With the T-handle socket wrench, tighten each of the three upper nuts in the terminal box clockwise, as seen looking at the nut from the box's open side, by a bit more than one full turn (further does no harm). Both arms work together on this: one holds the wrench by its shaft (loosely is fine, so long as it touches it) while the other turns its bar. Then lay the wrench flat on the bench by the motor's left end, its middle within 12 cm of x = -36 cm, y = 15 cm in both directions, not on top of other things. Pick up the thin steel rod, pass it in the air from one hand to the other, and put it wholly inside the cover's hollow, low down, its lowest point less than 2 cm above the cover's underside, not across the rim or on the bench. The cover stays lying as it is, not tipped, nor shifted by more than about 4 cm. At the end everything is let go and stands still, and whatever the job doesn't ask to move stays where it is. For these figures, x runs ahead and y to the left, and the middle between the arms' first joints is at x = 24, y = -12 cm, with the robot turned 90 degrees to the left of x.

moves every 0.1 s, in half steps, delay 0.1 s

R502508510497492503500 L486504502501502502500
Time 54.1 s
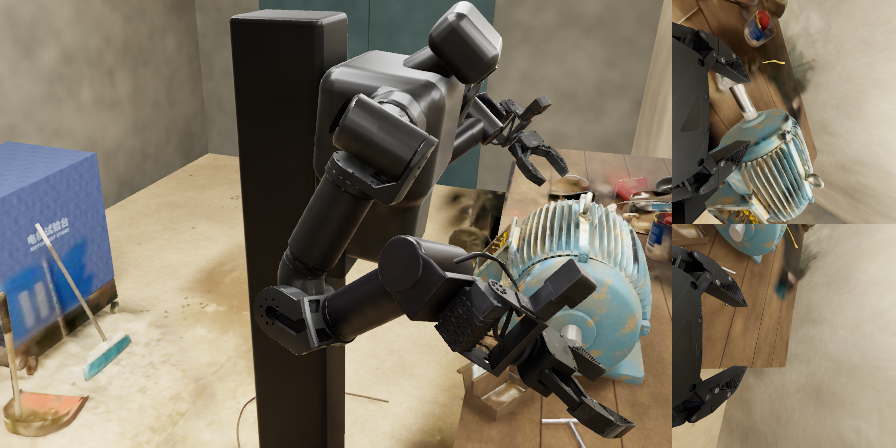C524 R597639410583556494492501400103e485629459 L648640624553559439424500435103e545623615

R506516519494486507500 L469508505501504502500
R511536541487470515500 L437516510500508504460e444476518
R515550559481458521500e461464415 L412522514499510507460e425466524
R518568575477446527460e474454385 L381536528502512514460
R520576585473438529460 L365538526502514514460
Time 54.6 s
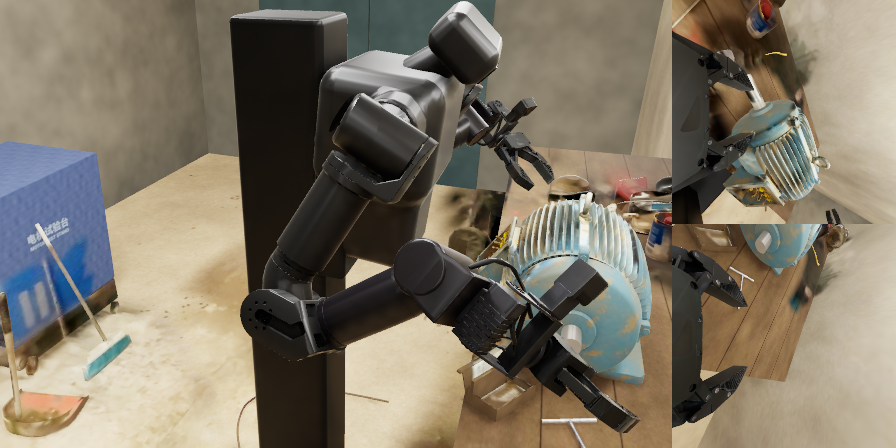C524 R601648421574567509522488403099e484624444 L631644626544561434418497443066e534618617

R521580589472434532460 L367542521501514513460e417458505
R521576589471434532460 L371546515499514513460e421450508
R524574585470434531460 L375560498501516517460
R525574587472434530470 L386568478500516515471
R528572584471436528483 L402580455498516512485e447472484
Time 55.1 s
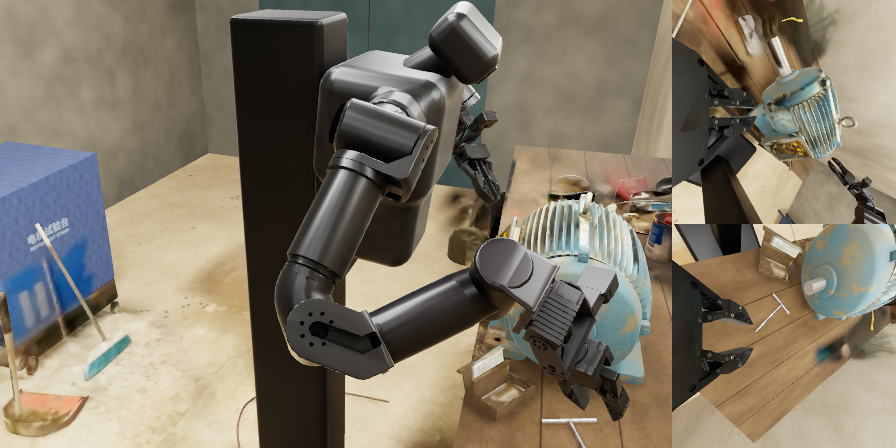C524 R606668443541588524575482436033e500614417 L600656627528565429411489456001e518611616

R532568584470436526494 L412588442498516512500e451470488
R533568580472440525500 L411592432498516516500
R535568574475444524500 L422590425497516514500
R534570564480454520500 L440582413498514512500e475486487
R534570553483462516500 L453576407498512510500e477480497
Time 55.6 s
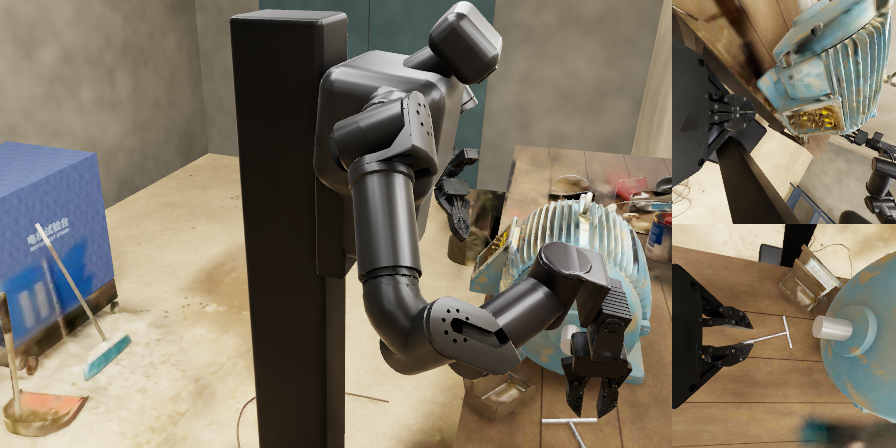C524 R613687463509598516599493485028e531613415 L583678609512567426407481467000e510608611

R525558537488472512500 L458560418498514510500
R520546526491480508500 L474544431499510507500
R512528512493490505500 L491524454e496482517
R506514508496494502500 L499512472e501472532
R502506504 L487506495
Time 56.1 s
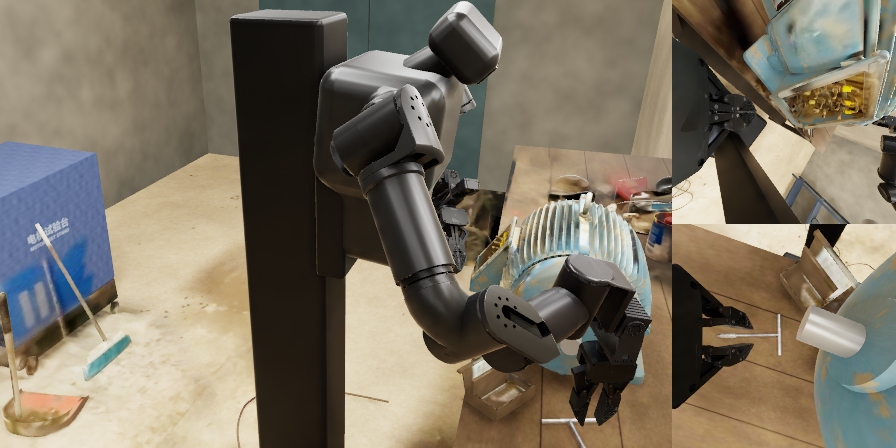C524 R617697469500600509600500501027e544615423 L577688594505567426406477474000e507605611

R501502502 L490502498
hold
hold
hold
R499514503
R497526503
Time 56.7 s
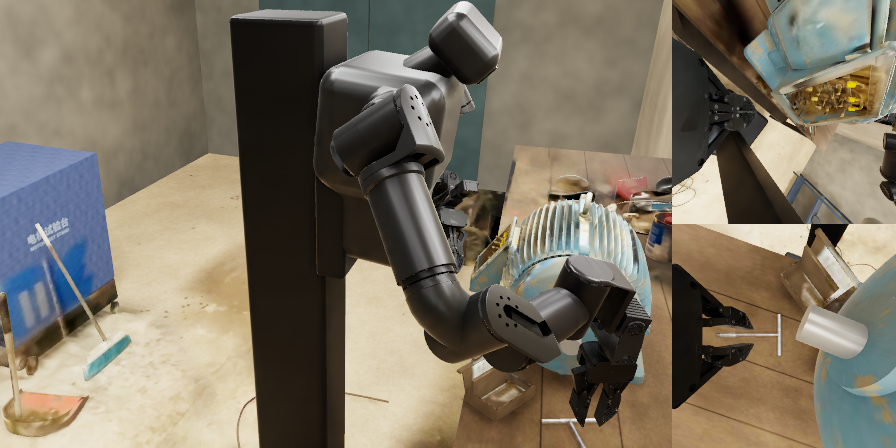C524 R617698469501600509600499501027e544615424 L576688594504567426406476474000e507603613

R493546503
R491560504
R487554506
R487542506
R493528505
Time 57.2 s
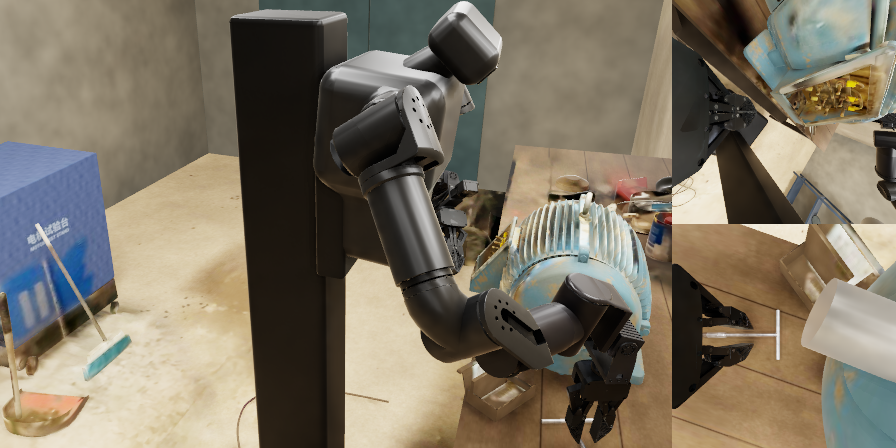C524 R616709469501600508600499501027e544618427 L576688594504567425406476474000e507603613

R495520504
R495514504
R495510504
R495506504501498502472
R497504503501498502472
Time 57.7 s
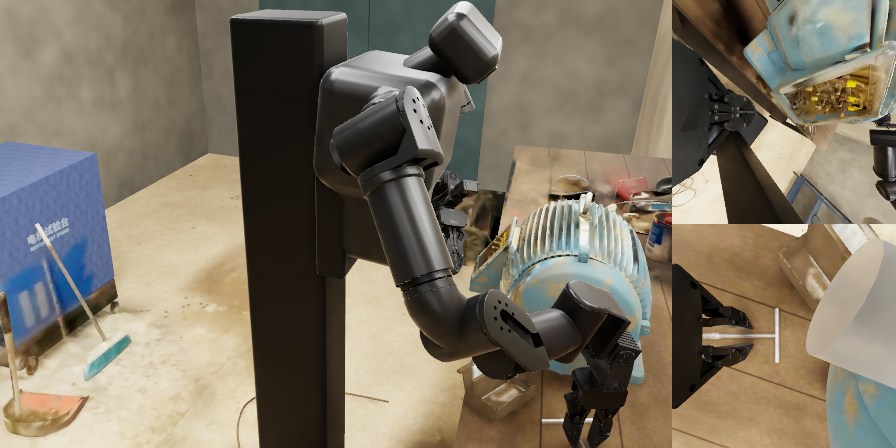C524 R616712470500600509600500502019e544619428 L576688594504567425406476474000e507603613

R498500501500500500481
R498500501500500500492
R496500502500500500492
R497500499500500500492
R493494499
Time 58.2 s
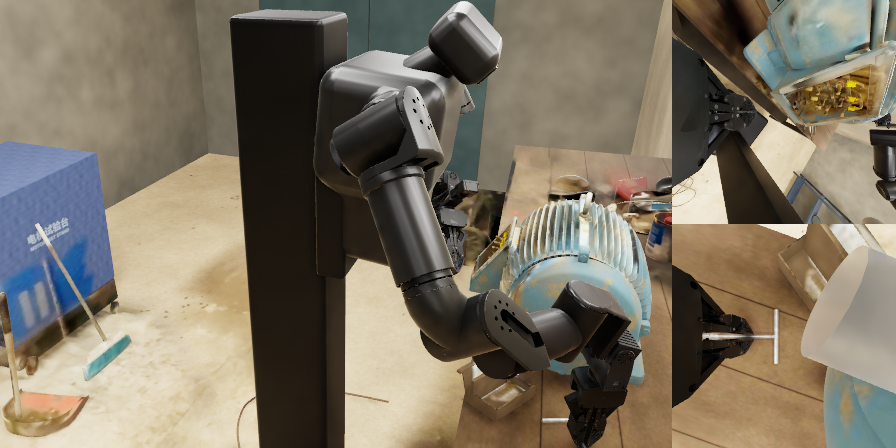C524 R616712470500600509600500502008e544619428 L576688594504567425406476474000e507603613

R490490498
R481474497
R472462497
R472460497
R474462496
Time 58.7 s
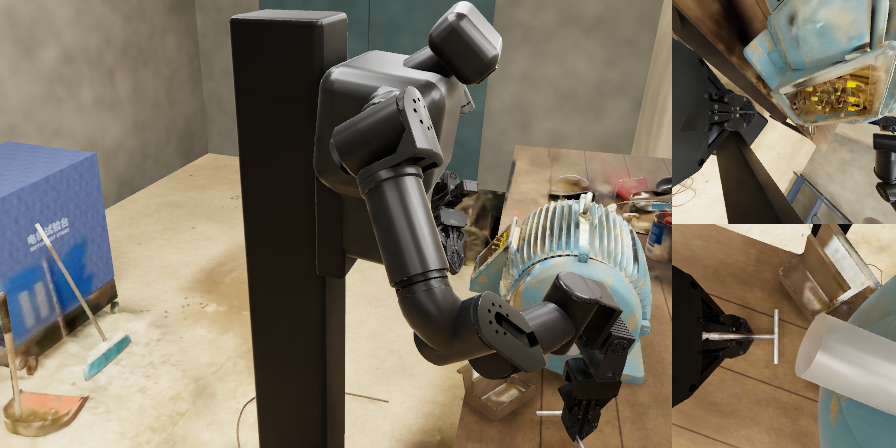C524 R611705470500600509600500502008e541618425 L576688594504567425406476474000e507603613

R483474496
R490486498
R497494497
R498498496
hold
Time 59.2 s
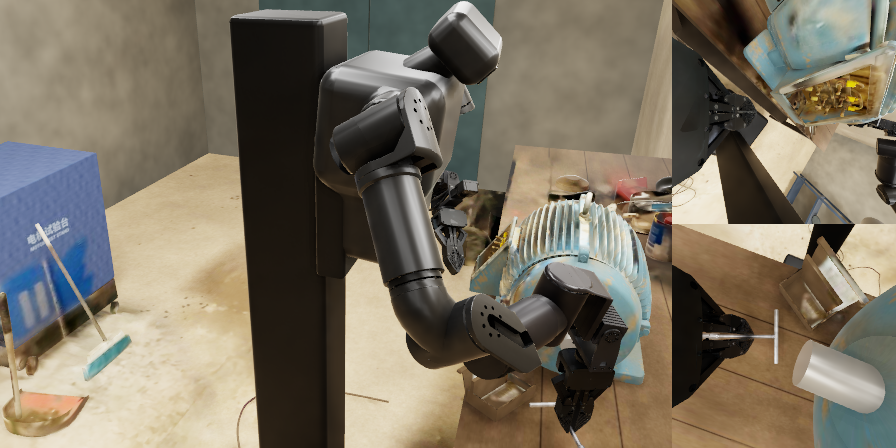C524 R608701470500600509600500503008e536616421 L576688594504567425406476474000e507603613

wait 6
R488490503505498496492
R475482509510496489492
R445466519522492475492
R419454529531488465492
R388446538539484455492
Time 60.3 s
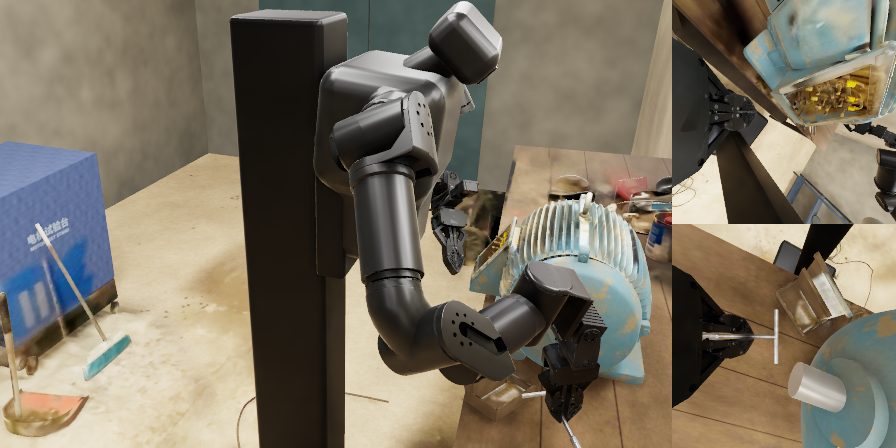C524 R600694473518596523598480506008e521611413 L576688594504567425406476474000e507603613

R372444547545482448492
R362458549544482450492
R404484531526488475492
R404488535528486475492
R445482528523492473492
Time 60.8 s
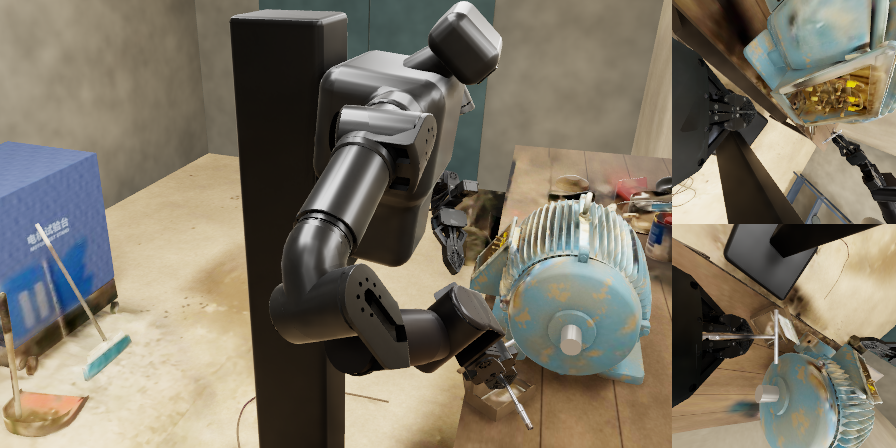C524 R579680485550565557577437505008e494593402 L576688594504567425406476474000e507603613

R418498547526488475492
R426472585542484451492
R417476615545482454492
R440476627543484459492
R462466639543486457492
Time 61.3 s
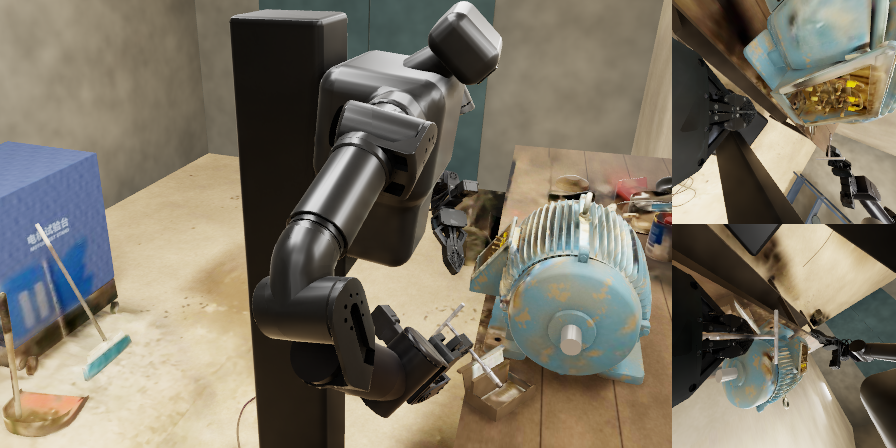C524 R561674506557522580548413489008e490600409 L576688594504567425406476474000e507603613

R470466642540486456492
R476460646541486458492
R484458642539486459492
R493450640534488463492
R501444637529488468492
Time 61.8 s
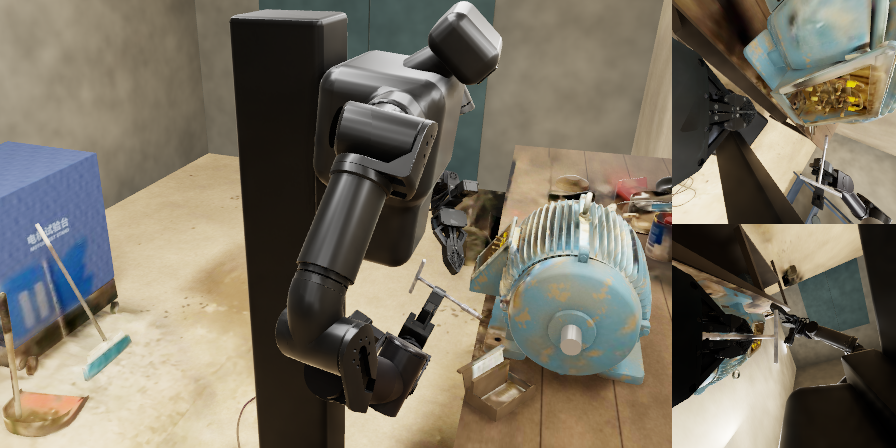C524 R555664542545474585515408463008e496623431 L576688594504567425406476474000e507603613

R513436630525490472492
R522434626523492477492
R528444610518494481492
R533458595513494485492
R532478564508498492492
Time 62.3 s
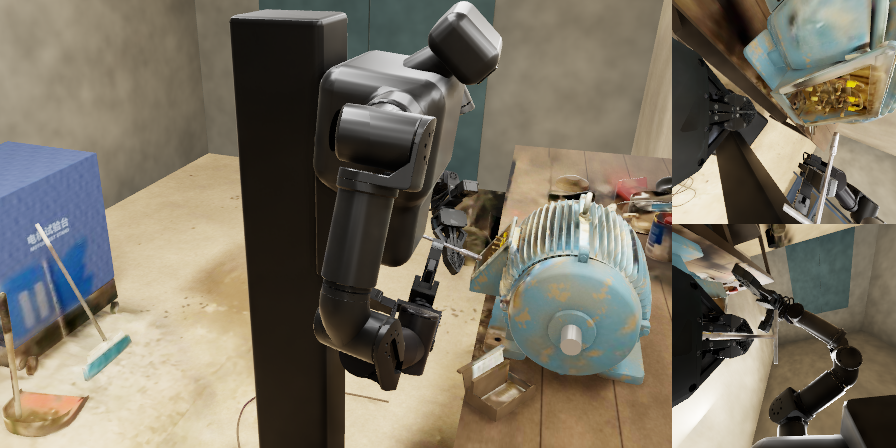C524 R561651571532452582501414449008e507634453 L576688594504567425406476474000e507603613

R531490546505498496492
R517498525
R510496513
R501496506
R500496504
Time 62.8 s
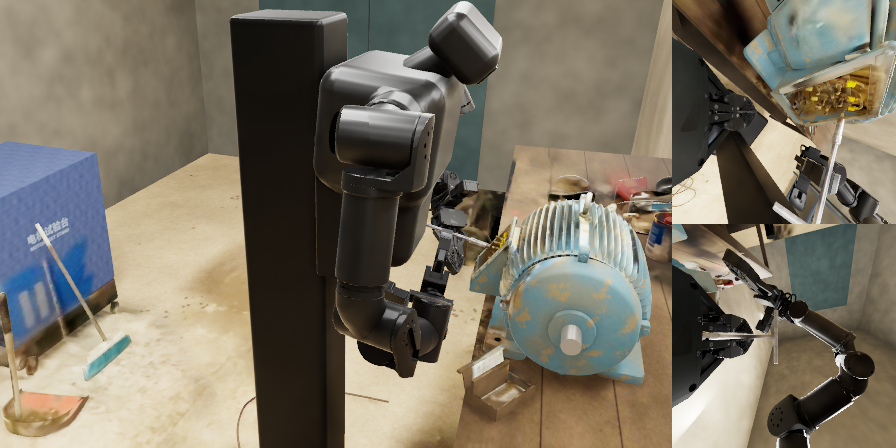C524 R566650576531450581499415448008e513636461 L576688594504567425406476474000e507603613

R497494503
R497494503
R497496503
R497496503
R497496503
R497494503
R497494503
R497494503
R497494503
R497494503
R499496503
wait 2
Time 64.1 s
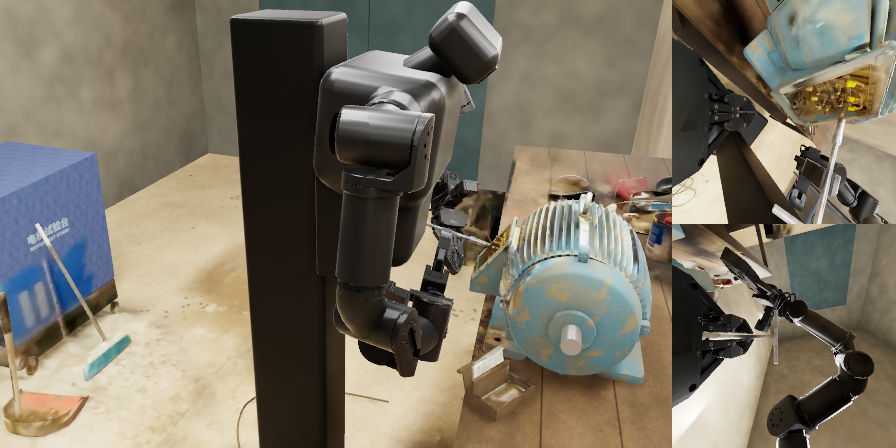C524 R565649577530450581499415447008e514636461 L576688594504567425406476474000e506602613

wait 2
L500486504499494498500
L498472510500486496500
L492442521500470489500e442434488
L487418530500456485500e423408473
L466400537503450488500
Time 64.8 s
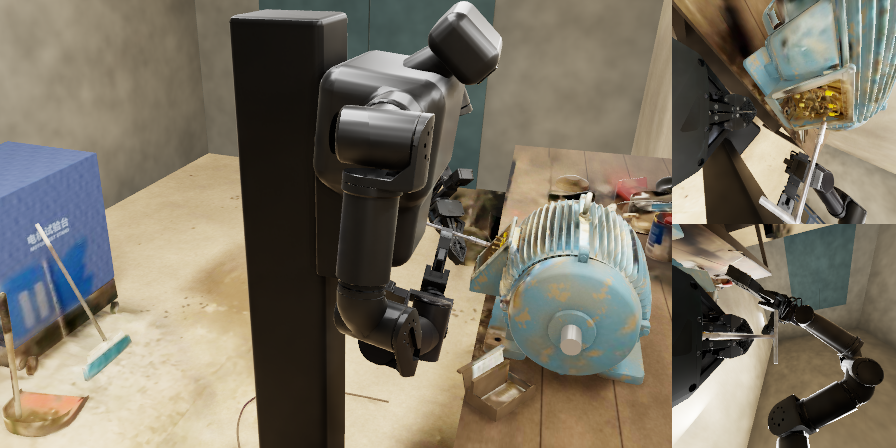C524 R565650577530450581499415447008e514636461 L578677597525564427411484456000e498590610

L468388531502442484500
L465396509502444484500e455296498
L443416485499456494500e486298504
L443432455498462496500
L449440439498464496500
